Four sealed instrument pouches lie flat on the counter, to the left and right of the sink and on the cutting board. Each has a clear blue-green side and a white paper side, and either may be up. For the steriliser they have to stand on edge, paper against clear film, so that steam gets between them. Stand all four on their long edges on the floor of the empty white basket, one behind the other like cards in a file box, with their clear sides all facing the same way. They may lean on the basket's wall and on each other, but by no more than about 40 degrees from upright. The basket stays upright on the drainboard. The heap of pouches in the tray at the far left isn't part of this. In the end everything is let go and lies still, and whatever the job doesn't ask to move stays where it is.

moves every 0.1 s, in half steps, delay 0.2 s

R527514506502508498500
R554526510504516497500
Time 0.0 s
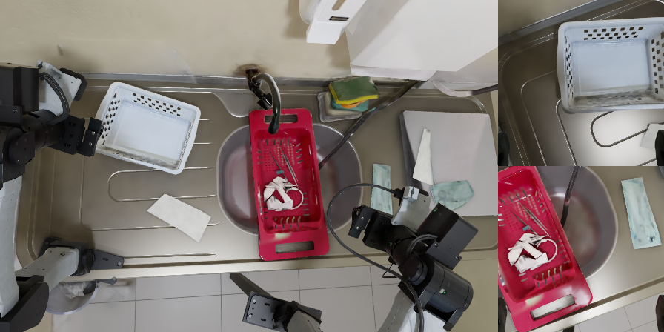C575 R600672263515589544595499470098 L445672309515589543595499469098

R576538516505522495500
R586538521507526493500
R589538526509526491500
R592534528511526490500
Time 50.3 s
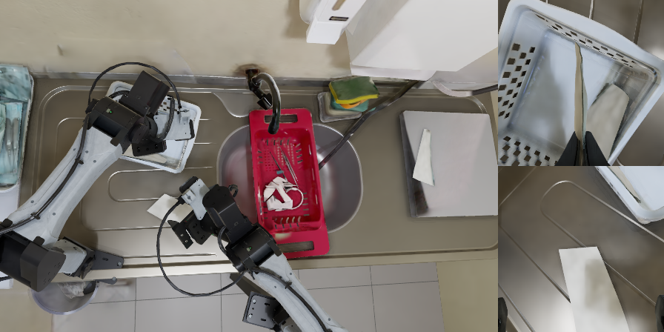C575 R499712271445578529565519573097 L481705314518596519513517402004

R530546471491474459500 L489520508512540524497
R530540475491484469500 L490516500505530517497
R528538475491486471500 L489516496503526516497
R525534476492486473500 L491516497503524516497
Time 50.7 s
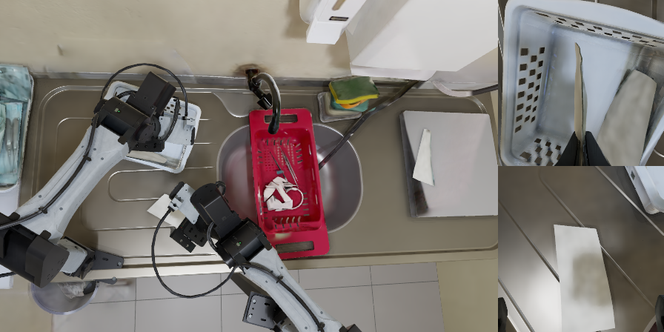C575 R499714269453585524557509582097 L480708317512596524496525403004

R521532478492486473500 L491520495503526518497
R523532478492486473500 L493520495503526518497
R523532478492488473500 L493518495503524516497
R523530480490492477500 L493512495500520512497
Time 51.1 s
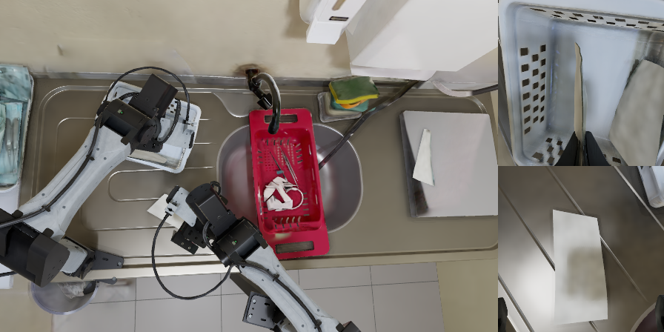C575 R500715268459588522551503586097 L479710318509596527486528405004

R522528482489496482500 L495508493497514509497
R522528484490498485500 L496506488495510507497
R520526485490500487500 L496506486495508507497
R518526485490502487500 L496504485495508505497
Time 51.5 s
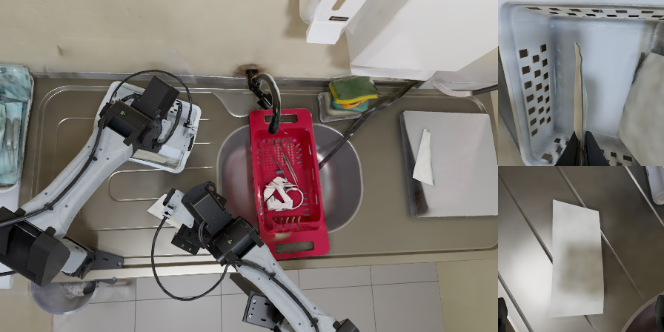C575 R500716267463591520547500588097 L479711319507595530480530407004

R516522487490502489500 L496504485493508505497
R513516490493502493500 L496504485493506505497
R507506493 L496504486494504503497
R504502497 L496502490
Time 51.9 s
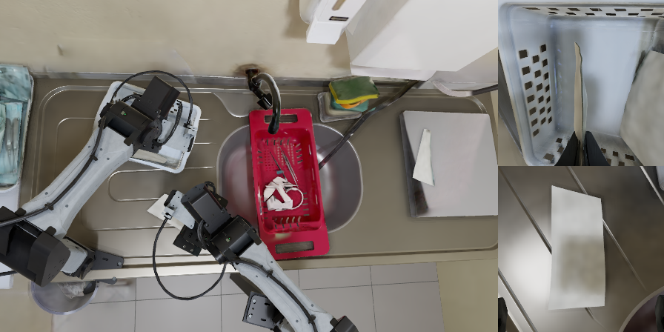C575 R503719266468593517547500588097 L479711319506595529477530407004

L499500494
L499500496
hold
hold
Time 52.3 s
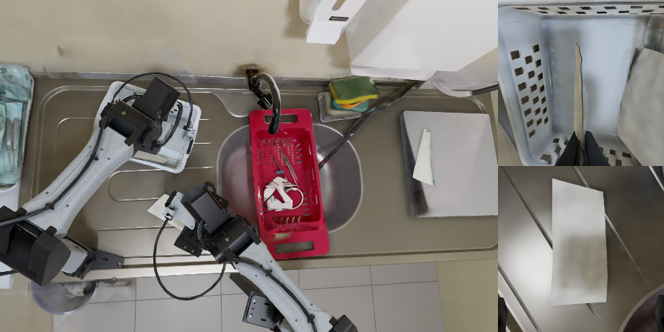C575 R503719265468593516547501588097 L478712318505596528476528407004

hold
R490526504495500493500 L499528492500502500497
R479550509492500485500 L497556484
R470570513489500480500 L497576478
R474554512491500483500 L505546493507502495497
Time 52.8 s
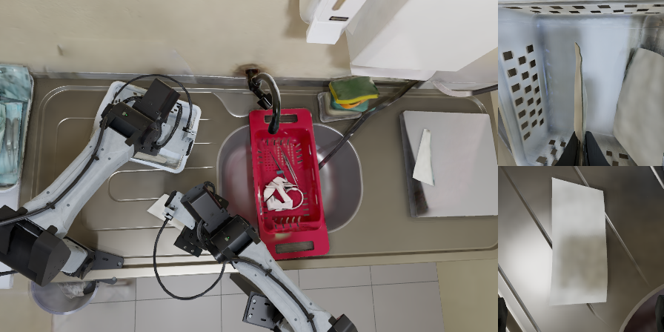C575 R503721266470594515547501588097 L478715316504597525475525407004

R480544511496500488500 L511532506513502490497
R486534512499502494500 L514522512517502489497
R486538512501502496500 L511528506515502490497
R484538513501500496500 L511524506513502492497
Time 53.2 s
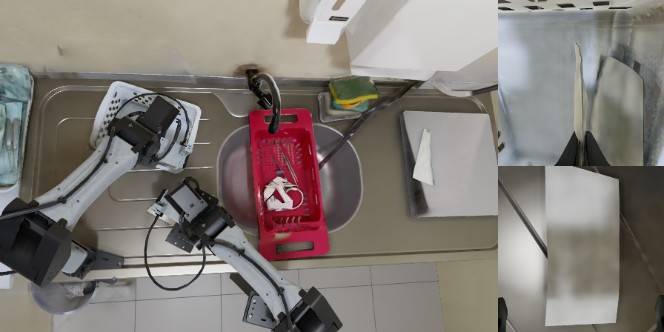C575 R500731266479597509547502588097 L476728312502598521473521406004

R483534511 L512516510513502492497
R485528508500500498500 L514508514513502492497
R487522508 L510506511511500492497
R491516506 L509500509509500494497
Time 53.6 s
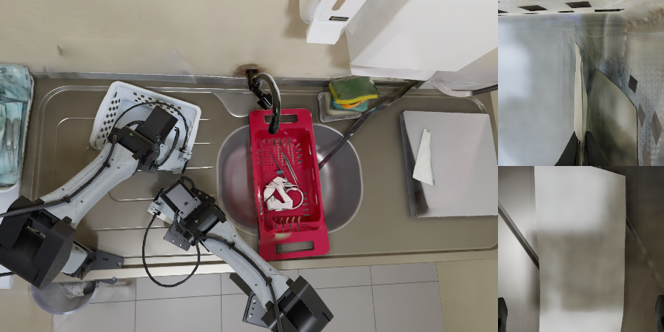C575 R499737267482598508547501588097 L476734310503597523473523407004

R491514506 L507500503507500495497
R491516506 L506500497506500497497
R492522503 L503500491
R496528501 L500500488
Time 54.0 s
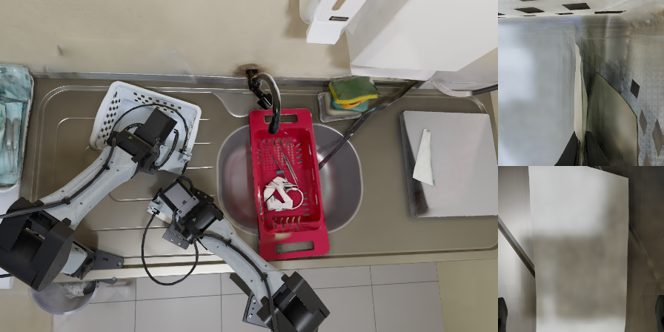C575 R498739268482598508547501588097 L476735310505597525473525407004

R498524498 L500500490
R499518496 L501500492
R498514498 L499500492
R499512496 L499500492
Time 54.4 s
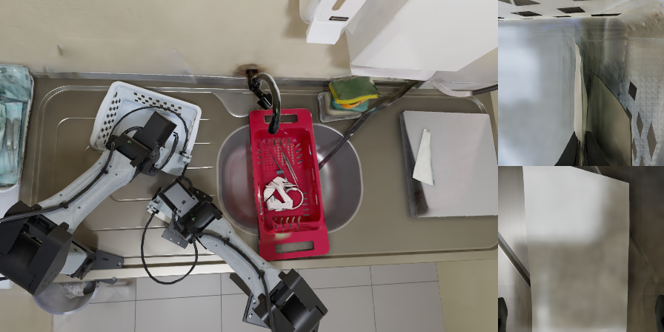C575 R497741268481598509547501588097 L476735310506596527472528408004

R499512496 L499500492
R501512496 L499500494
R501512496 L499500496
R501508496
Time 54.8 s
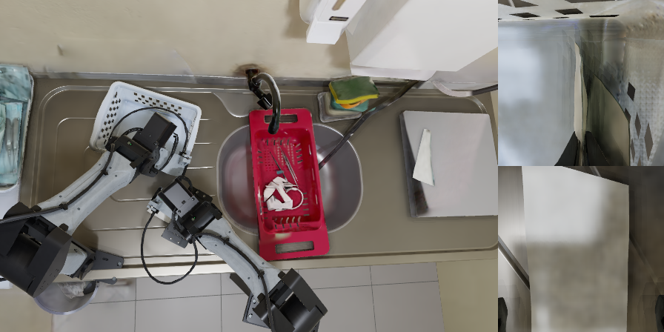C575 R497741268481598509547501588097 L476735309506596528472528408004

hold
hold
hold
hold
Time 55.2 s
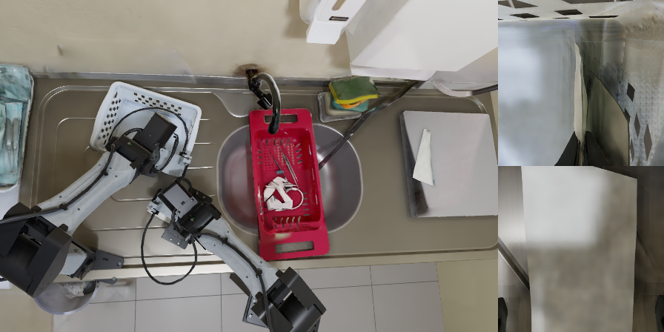C575 R497743268482598508547501588097 L476735309506596528473528408004

hold
R500506500
R500512500
R500514500
R500516500
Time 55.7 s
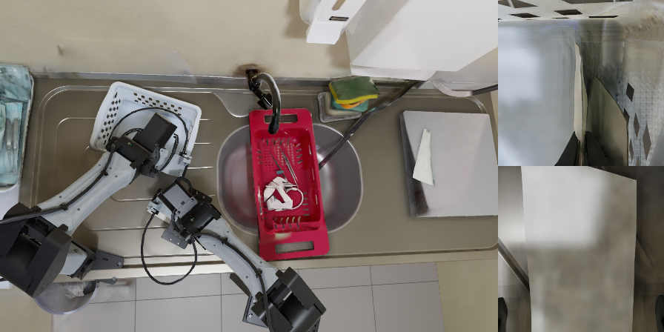C575 R497743268482598508547501588097 L476735309506596528473528408004

R498516500
R498514502
R500520500
R500500500
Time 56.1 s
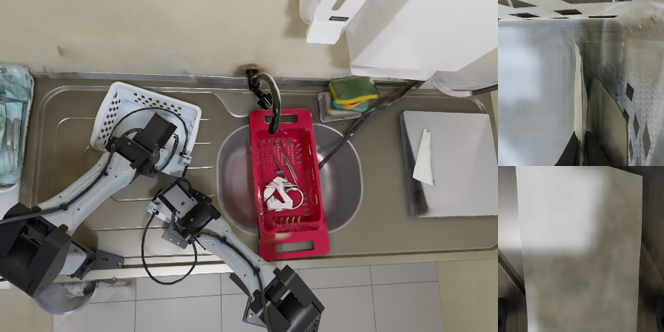C575 R497745268482598509547501588097 L476735309506596527473528408004

R500500500500500500500
R502498500
hold
R502498500500500500463
R502498500500500500463
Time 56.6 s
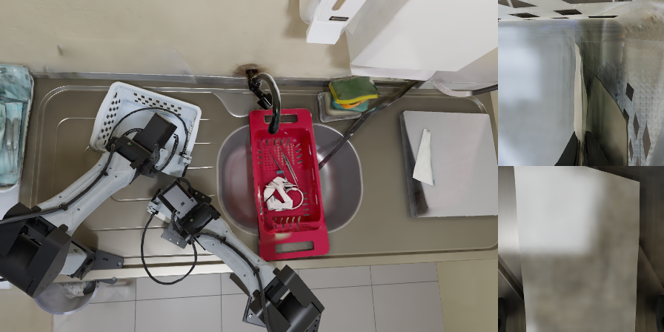C575 R497745268482598509547500588097 L476735309506596527473528408004

R502500498500500500481
hold
hold
hold
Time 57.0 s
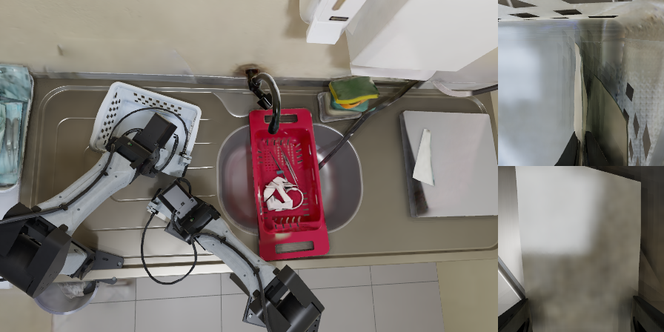C575 R497745268481598510547500588064 L476735309506596527473528408004

R502500498500500500506
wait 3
R495476481498500500504 L500500500500500500514
R490454461 L500500500500500500505
R483432444
R485430456 L503498506
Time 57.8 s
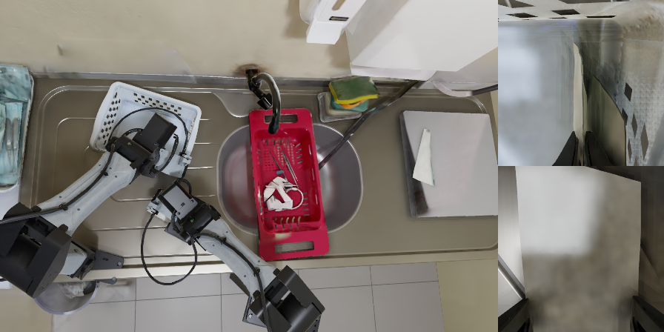C575 R496744266482598509547501588064 L476735308506596526473527407012

R488422476503516516500 L504496510
R490422489502528526500 L504496510
R492428503503534534500 L500468500
R488436514502536540500 L496440488
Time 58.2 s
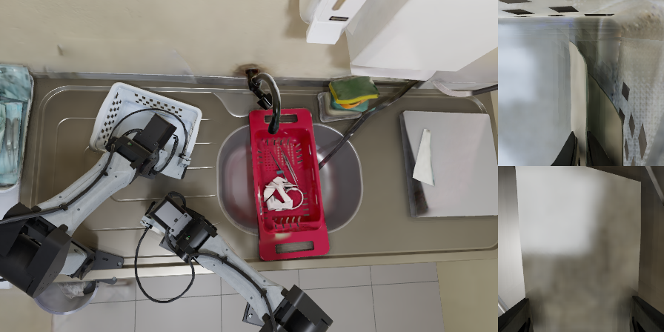C575 R494736259480598509548502588063 L476735308505597525473526407007

R483452523502530536500 L496436488
R483456531502530538500 L498422486
R479454534505530542500 L497418480
R479452532506526540500 L495432481
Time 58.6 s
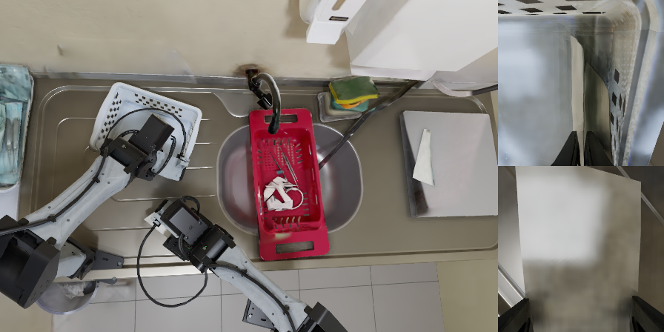C575 R496731259470595513561509579063 L475729306507596527473528408007

R475444536509528543500 L492426477495488495500
R472440541510530547500 L488422474490478489500
R475446536508524539500 L491438479490478489500
R474442543509528543500 L490440473487472484500
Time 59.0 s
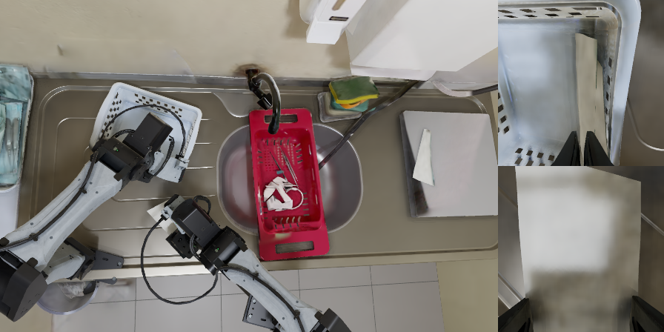C575 R496729260460590518570517570063 L475718303508596527474528407007

R471438545510530547500 L485448468482464478500
R475436548510536551500 L484442466480458475500
R474430553511538555500 L488436463479454471500
R473426557513540557500 L490434463479454471525
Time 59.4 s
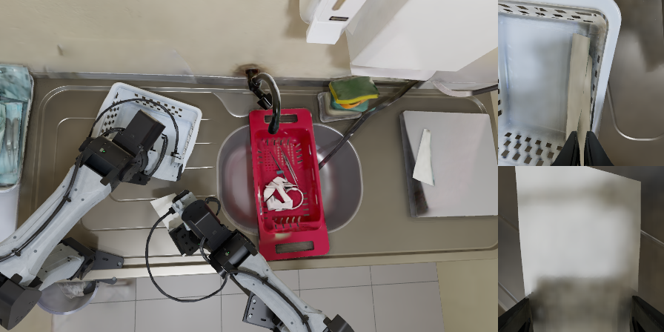C575 R496727263450583525577529557063 L473709298513597522491523403007

R471424559513540559500 L490438461477454469525
R471420561513540559500 L494442462477454469513
R474418563516542560500 L496444464477454469500
R476416567516542560500 L503448469479454469500
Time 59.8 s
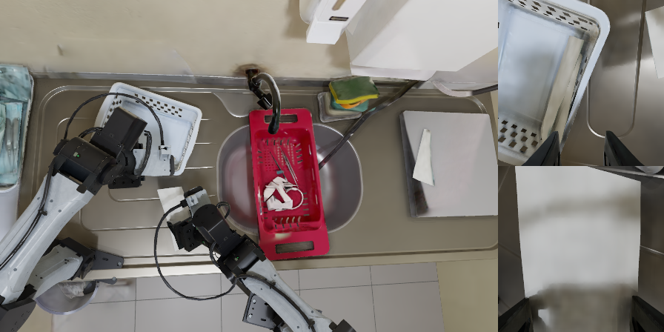C575 R496725267442573535580542543063 L471701294521596518512515402031

R478414568518544560500 L508452472479454469500
R479410572519544558500 L513458478479452469500
R481410572519546558500 L518462483479452469500
R483416570519546558500 L523466490479452467500
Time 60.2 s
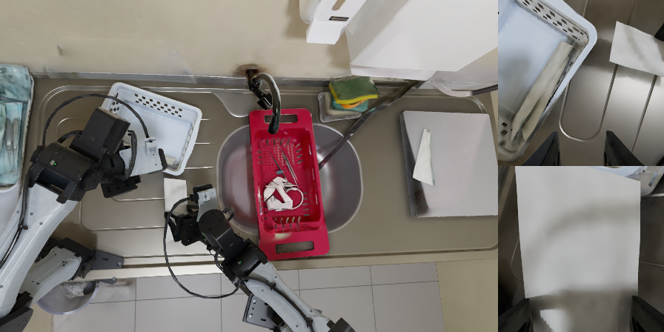C575 R494722271436561547576559527063 L471695289531594514534502406031

R484426567517546556500 L528470496481452467500
R486438551515534542500 L535476501481452467500
R488440540515522532500 L539484506483452466500
R491440532516512524500 L546496511481454469500
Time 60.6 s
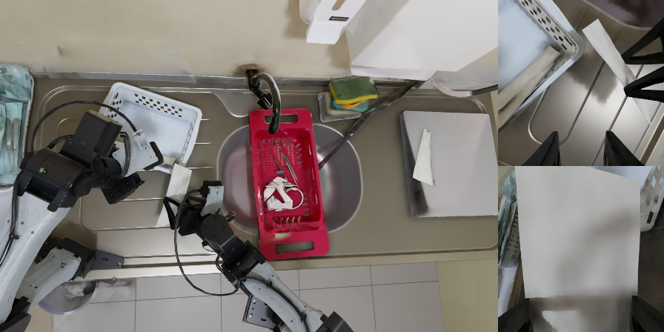C575 R493718278437546562567573514063 L473692286540591512554487417031

R492450524515508516500 L549500516483456470500
R493458519512506512500 L545498517488466474500
R493462519512504510500 L540496520492472477500
R492466515511502508500 L534494521497476480500
